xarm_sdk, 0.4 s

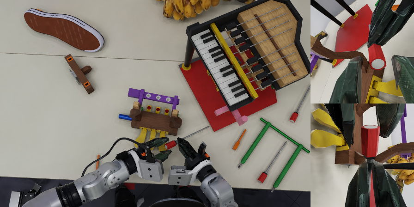R 250 -33 92, 78 50 -37, 47 -8 88, 4. L 238 2 99, 44 -84 -30, -75 -17 -64, 33. Camera 87 38 933, 31 0 -95, -2 -100 0
right.set_servo_cartesian([249.9, -32.6, 91.8, 112.9, -17.5, 115.6])
right.set_gripper_position(43)
left.set_servo_cartesian([237.8, 2.3, 98.9, -115.1, -44.8, -133.9])
left.set_gripper_position(347)

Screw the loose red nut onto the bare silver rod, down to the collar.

right.set_servo_cartesian([249.8, -32.8, 90.5, 113.2, -17.1, 115.3])
right.set_gripper_position(0)
left.set_servo_cartesian([237.5, 1.4, 100.5, -218.0, -68.6, -22.7])
left.set_gripper_position(357)
